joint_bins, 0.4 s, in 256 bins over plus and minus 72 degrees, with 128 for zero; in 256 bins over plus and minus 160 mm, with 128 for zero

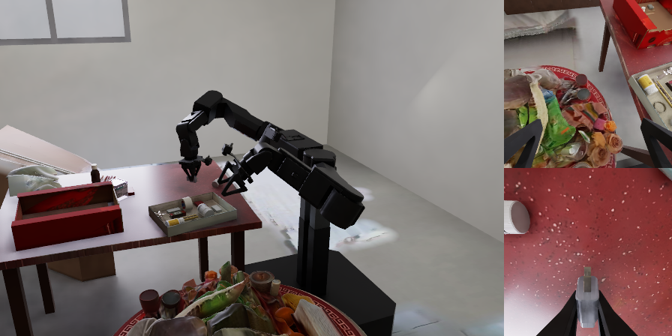R joints -120 49 122 -102 -33 78 13, 479 -276 77, -3 3 -100, 74 68 0, 18. L joints 94 -72 -66 132 85 50 -69, 511 291 256, 78 -14 -61, -17 -98 0, 99. Torso joints 204. Base. Camera 903 1556 803, -34 -88 -34, -93 36 0

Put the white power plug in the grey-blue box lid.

116 114 146 127 73 103 170 0 128 128 128 128 128 128 128 253 128 128 128 128
